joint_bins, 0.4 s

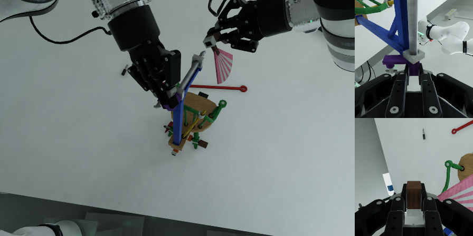R joints 24 -8 0 -110 50 130 20, 543 -31 429, 22 75 -62, -22 -58 -78, 21. L joints -15 -6 -13 -96 -42 75 -2, 333 49 437, -51 -47 -72, -27 -71 66, 18. Camera 140 8 756, 45 5 -89, 14 -99 1

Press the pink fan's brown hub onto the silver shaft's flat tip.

128 126 129 126 129 128 128 1 128 128 128 128 128 128 128 0
